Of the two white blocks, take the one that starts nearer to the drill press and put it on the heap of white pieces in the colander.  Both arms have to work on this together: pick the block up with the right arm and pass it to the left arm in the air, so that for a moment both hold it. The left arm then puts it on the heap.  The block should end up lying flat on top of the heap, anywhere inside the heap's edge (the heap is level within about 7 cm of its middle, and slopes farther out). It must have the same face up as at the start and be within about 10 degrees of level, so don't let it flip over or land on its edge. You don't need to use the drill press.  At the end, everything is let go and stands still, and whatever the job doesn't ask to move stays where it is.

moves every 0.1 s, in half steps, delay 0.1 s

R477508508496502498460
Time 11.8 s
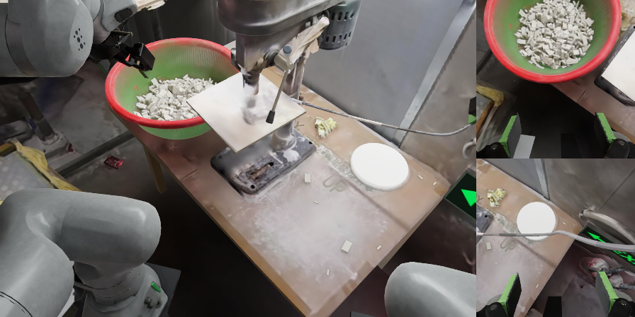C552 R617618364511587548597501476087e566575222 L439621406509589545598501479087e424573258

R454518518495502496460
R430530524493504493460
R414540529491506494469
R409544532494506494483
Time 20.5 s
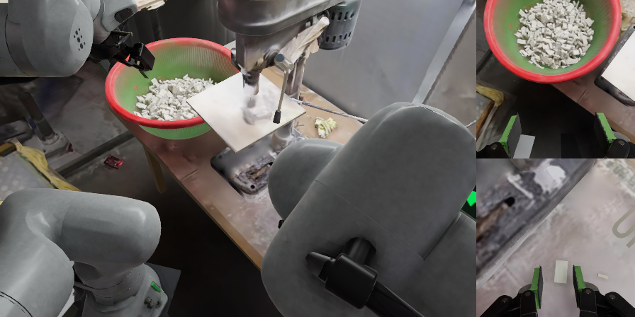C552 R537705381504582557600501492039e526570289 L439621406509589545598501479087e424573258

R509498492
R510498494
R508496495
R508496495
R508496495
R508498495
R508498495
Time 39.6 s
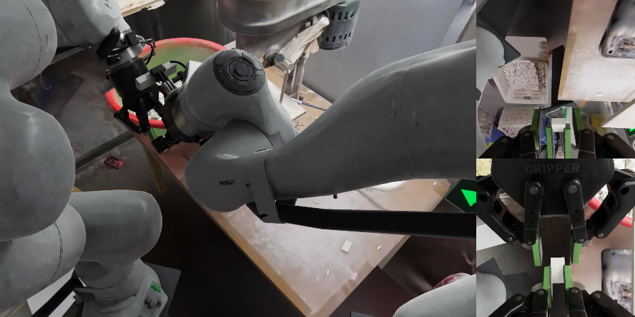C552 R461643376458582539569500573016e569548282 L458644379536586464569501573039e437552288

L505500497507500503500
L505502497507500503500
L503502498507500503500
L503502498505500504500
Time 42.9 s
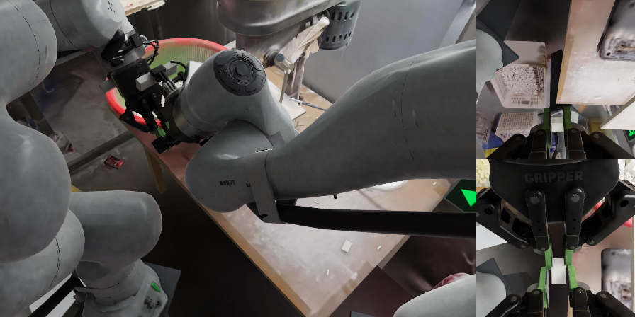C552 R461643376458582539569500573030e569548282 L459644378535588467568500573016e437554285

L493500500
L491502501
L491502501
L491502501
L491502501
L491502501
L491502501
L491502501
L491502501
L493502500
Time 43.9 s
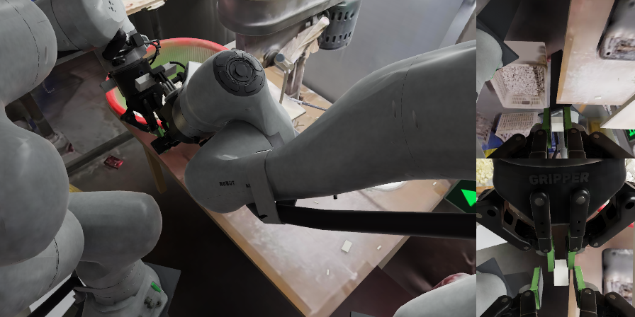C552 R461643375458582539569500573039e569548282 L460644378535588467568500573016e436554285

R512498492 L479500516
R520498483 L467498533
R528494470 L454500558
R536490460 L445504581
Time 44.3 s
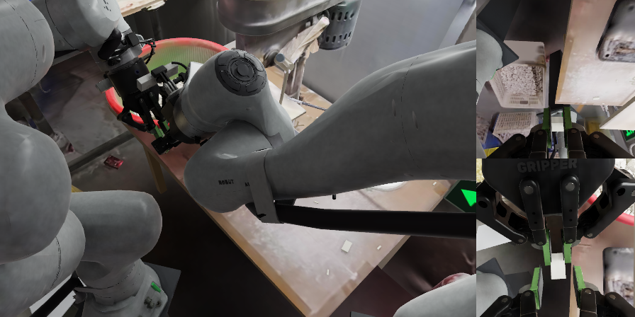C552 R462643375458582538569502572039e570548282 L457644379536588468567500574016e437553286

R542482451 L444508598498506501490
R538480459505498497500 L458512582497508499490
R538478456505498497500 L466520588496508500490
R537476455 L472524594497508502490
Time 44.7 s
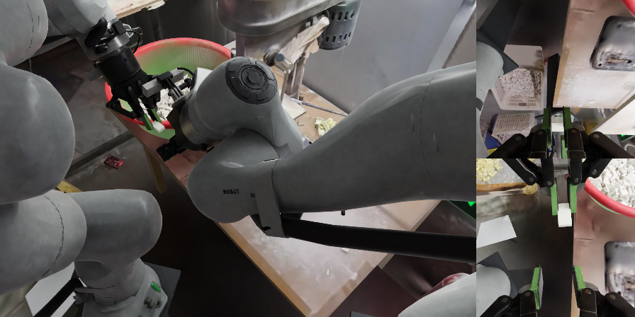C552 R465642370457582539569502572039e573548276 L450644390537587468566499575016e436550298

R540476451 L473528606499506503490
R535480458 L477524586499506503490
R534478457 L481528588499508503490
R533476455 L486530592499508503490
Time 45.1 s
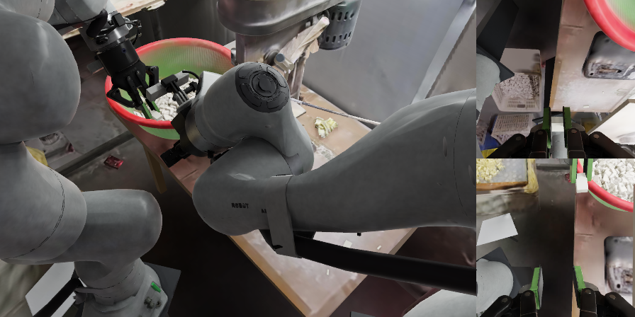C552 R468640365457581539569502572039e576548270 L447647401537587468566499575016e434547311

R534472450 L489534605499508503490
R530476457 L493530585499508503490
R525482469 L498534589499508503490
R522488479 L501538594499508503490
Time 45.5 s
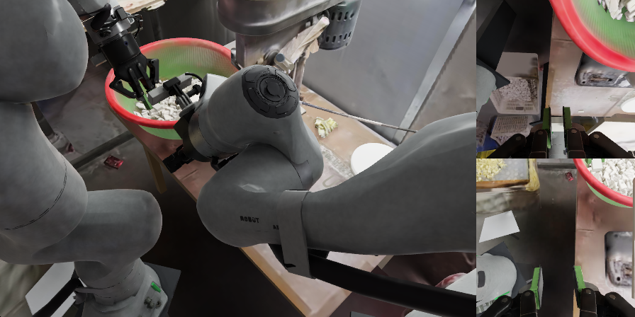C552 R469638361457581539569501572039e579549265 L446649411537587468566499575016e433547321

R517494486 L505542604501508502490
R514496489 L509536584501508502490
R514496489 L514540588499508503490
R514496489 L520544594500508500490
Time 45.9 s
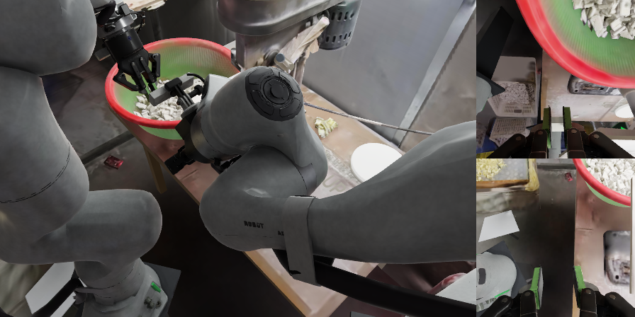C552 R470637360457581540569501572039e580549263 L445653421536587468567500575016e432549333

R514496489 L524548604501506502490
R512496490 L524542585500506500490
R511496488 L527546587
R511494488 L530550590
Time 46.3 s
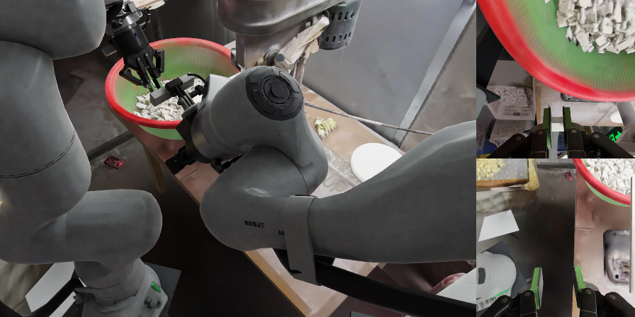C552 R471637360458582539569501572039e580549263 L445658433536587467567500574016e431552345

R510494489 L532554601
R511494491 L533546584
R511496491 L534554585
R511496491 L535558587
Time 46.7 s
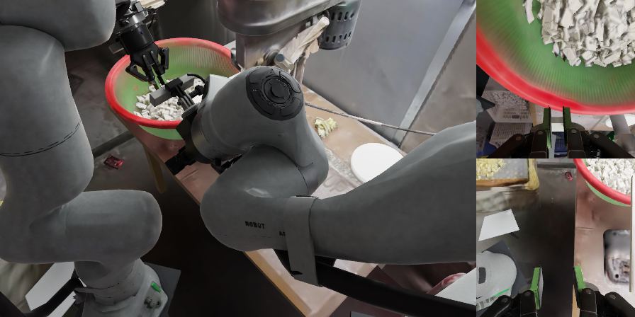C552 R471637360458582539569501572039e581549263 L446664443535587467568500573016e431557356

R509496492 L537566595
R509494492 L536554579
R509494492 L538564578
R509494492 L540570577
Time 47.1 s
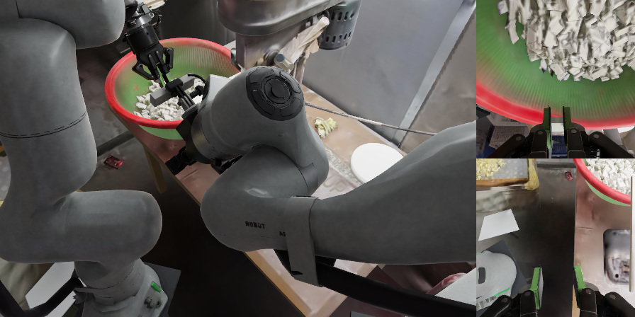C552 R471637360458582539569501572039e581549263 L447671452535587466569500572016e430563365

R509494492 L540580581
R509494492 L538566566
R509496492 L537576562
R506496494 L538584559
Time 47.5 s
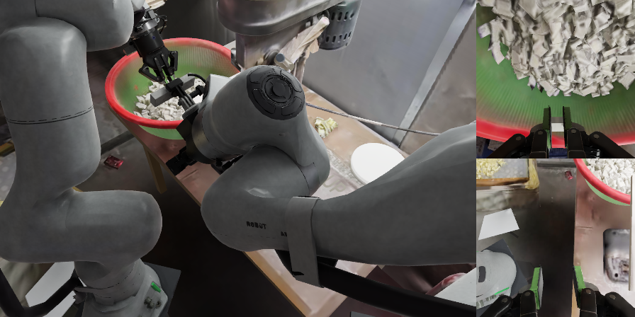C552 R471637359458582539569501573039e581549262 L448678459535587466569500572016e430569373

R505500497 L538590559
L539578549
L538574540
L535566532
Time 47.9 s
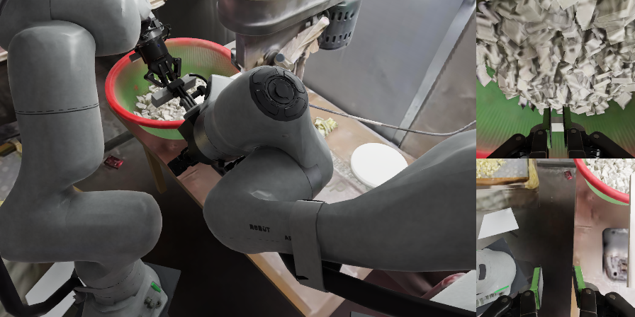C552 R472636358458582539569500573039e582550261 L449689465535587466569501572016e430576380

L533560526
L534554523
L533548522
L535542521
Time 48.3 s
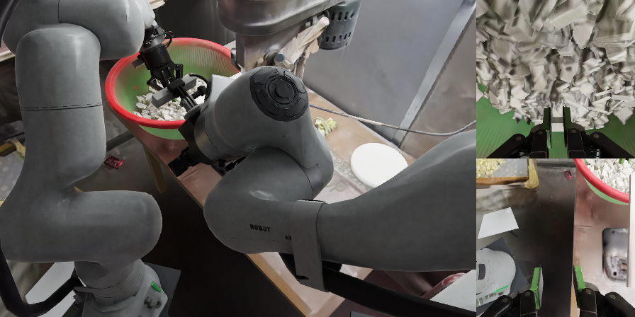C552 R472636358458582539569500573039e582550261 L449696466534587466569501573016e430580383

L534538519
L534538519
L534538519
L532534517
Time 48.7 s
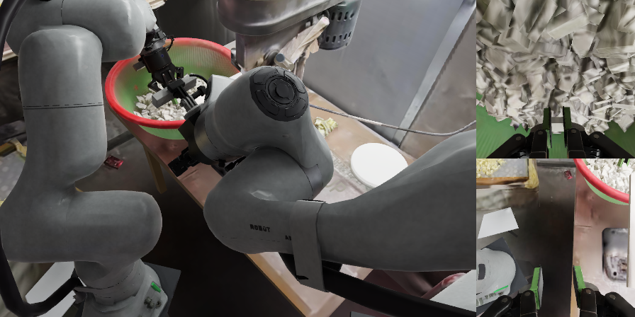C552 R472636358458582539569500573039e582550261 L449698467534587466569502573016e430582384

L534532516
L534530516
L534526516
L533522514
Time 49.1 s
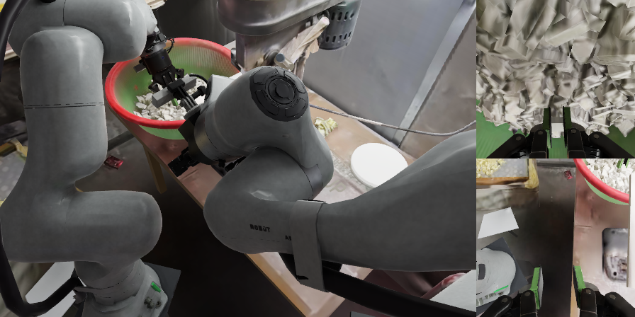C552 R472636358458582539569500573039e582550261 L449700467534587466568502573016e430583385

L533520514
L533520514
L533520514
L534520512
L534520512
L534520512
L534520512
L534520512
L531518511
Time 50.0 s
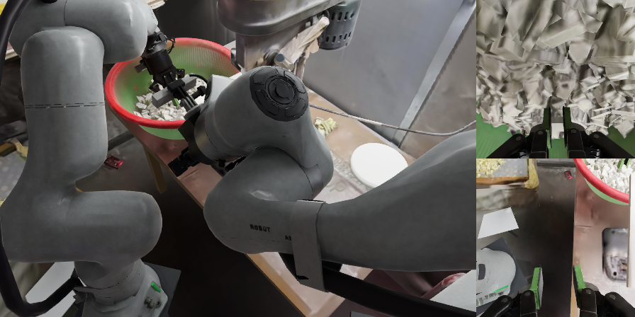C552 R472636358458582539569500573039e582550261 L451701468534588466569501573016e431584385

L521514510
L509508506
L500502504
hold
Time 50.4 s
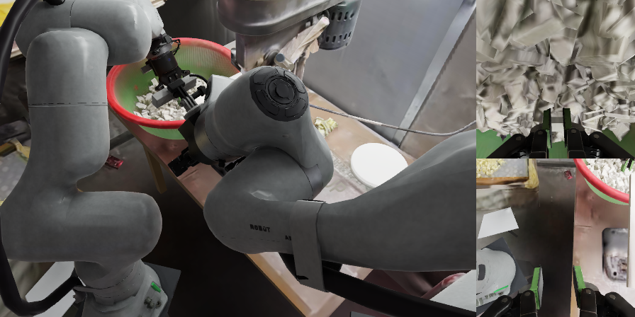C552 R472636358458582539569500573039e582550261 L454702469535587466569500572016e432585386

hold
hold
L497500499500498500523
L497500499500498500523
L497500499500498500523
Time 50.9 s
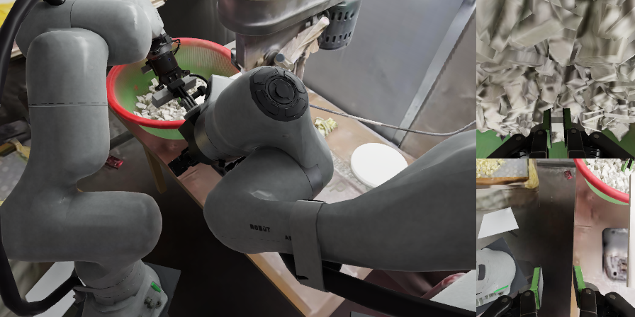C552 R472636358458582539569500573039e582550261 L454702469535587467569500572020e432585386

L496502498500500500515
hold
hold
hold
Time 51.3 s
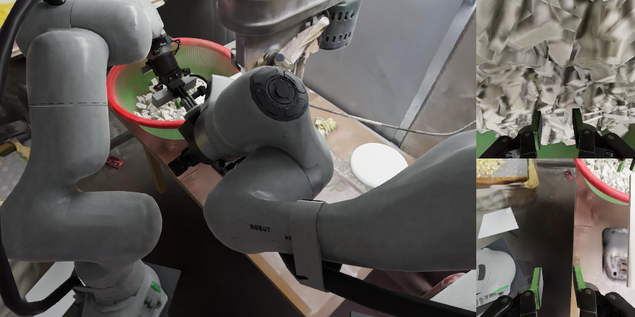C552 R472637358458582539569500573039e582550261 L454703469535587467569500573039e432585386

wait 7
L497482499
L497464499
L497430499
L499398498
L498374497
L496366498
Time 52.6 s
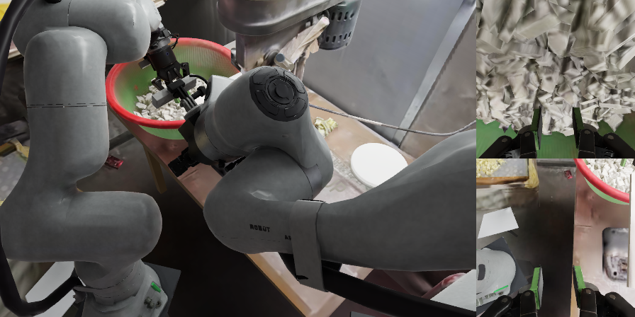C552 R472637358458582539569500573039e582550261 L453694470535588467569499572039e432582384

L492366498
L490372499
L491412497495496503500
L494450494495496503500
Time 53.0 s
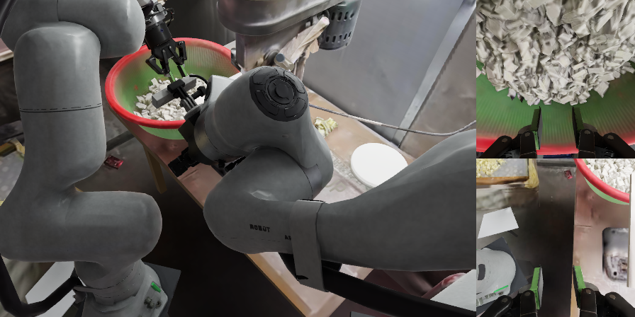C552 R472637358458582539569500573039e582550261 L452675472536588468569497572039e431577380

L497480492495498503500
L499494491495498503500
L499496491495498503500
L499496491495498503500
L499496491495498503500
L499496491495498503500
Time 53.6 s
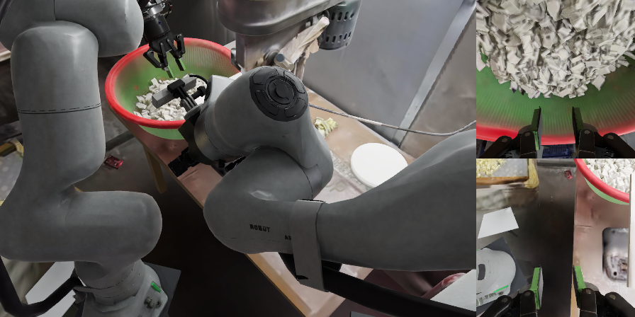C552 R472637358458582539569500573039e582550261 L452673472536588468569498572039e431576380

L500496493
L500496496
L498496497
L497496499
